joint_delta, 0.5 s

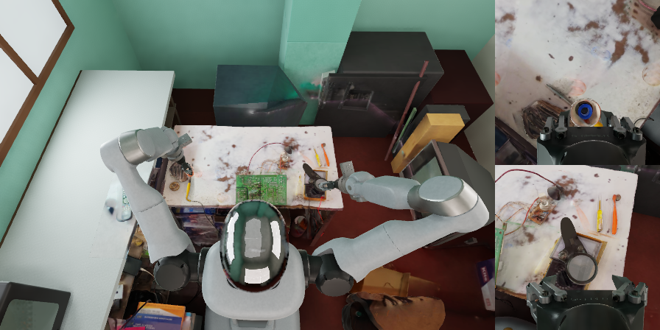R joints -95 -45 21 120 122 -9 5, 435 -341 139, 45 12 -88, 27 -96 0, 91. L joints 118 67 -27 -89 -102 16 34, 506 321 108, 9 -11 -99, -80 -60 0, 49. Camera -138 6 1298, 50 2 -87, 3 -100 -1

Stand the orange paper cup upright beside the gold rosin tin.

R500500500500500500500501 L464401639393655350436489
